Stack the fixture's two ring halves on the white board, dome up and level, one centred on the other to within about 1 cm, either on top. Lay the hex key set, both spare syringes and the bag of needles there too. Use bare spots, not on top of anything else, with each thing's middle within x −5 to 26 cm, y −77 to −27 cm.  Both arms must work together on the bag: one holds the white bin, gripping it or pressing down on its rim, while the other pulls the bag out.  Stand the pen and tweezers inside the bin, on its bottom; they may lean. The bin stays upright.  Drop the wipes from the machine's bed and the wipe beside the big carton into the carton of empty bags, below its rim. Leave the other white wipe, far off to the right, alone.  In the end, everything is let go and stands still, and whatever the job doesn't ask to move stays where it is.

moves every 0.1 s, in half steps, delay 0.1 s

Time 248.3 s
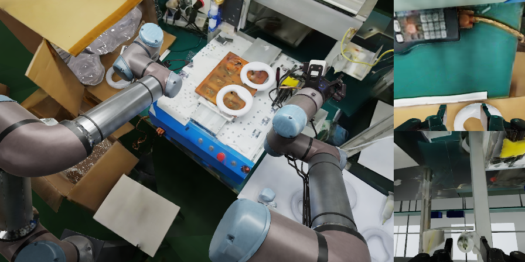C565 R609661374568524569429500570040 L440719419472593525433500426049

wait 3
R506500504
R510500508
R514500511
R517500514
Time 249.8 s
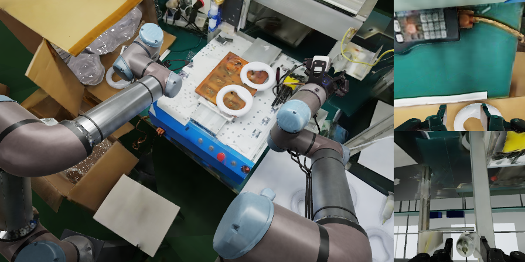C565 R612661377568524569429500570040 L440719419472593525433500426049

R510500507
R510500507
R507500506
R507500506
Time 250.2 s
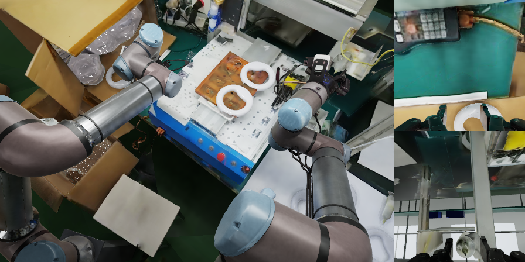C565 R613661378568524569429500570040 L440719419472593525433500426049

R507502506
R507502506
R509502505
R509500505
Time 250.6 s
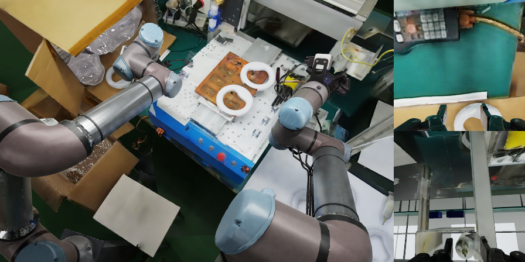C565 R614661379568524569429500570040 L440719419472593525433500426049

R509500505
R507500506
R506500504
R505500502
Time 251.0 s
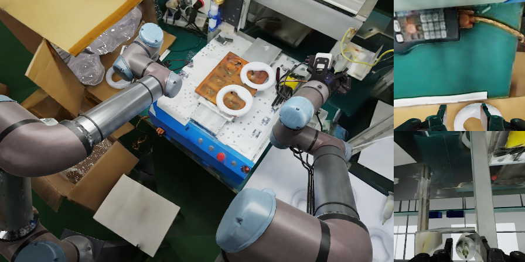C565 R615661380568524569429500570040 L440719419472593525433500426049

hold
hold
hold
R500500500500500500461
R500500500500500500461
